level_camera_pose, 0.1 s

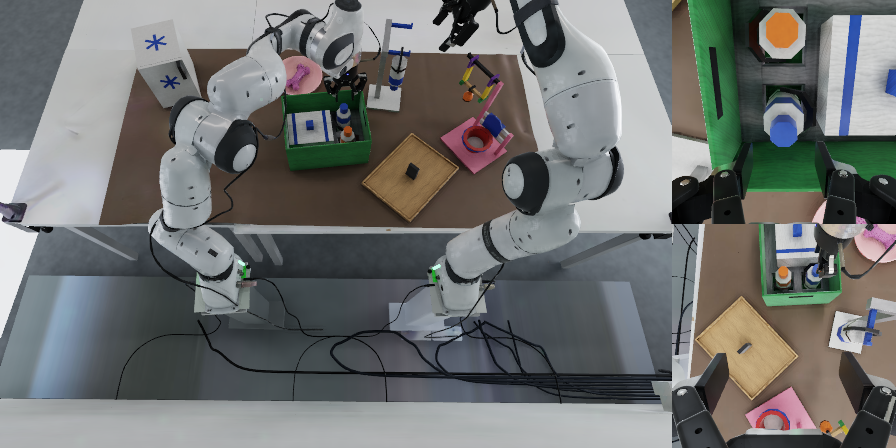R 265 688 769, -44 90 -3, -7 0 100, 86. L 38 1005 845, 0 100 -1, -99 0 -12, 52. Camera 1193, 1 93 36, 100 -1 0
R566672442456590497493500600086 L509751461500600499401500488052

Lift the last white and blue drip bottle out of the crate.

L510752463499600500401499488052
